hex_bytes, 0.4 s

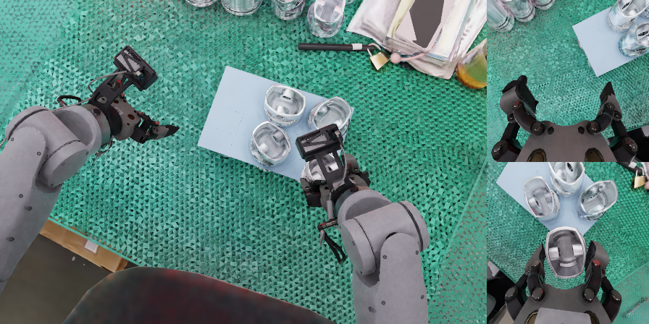R 144 930 155, -20 84 50, 93 0 37, 78. L -167 923 283, 47 74 48, 72 0 -70, 120. Camera 1075, 0 98 19, 100 0 0

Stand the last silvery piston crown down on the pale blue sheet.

89480483D80C8057E4AB5800800800800800800000
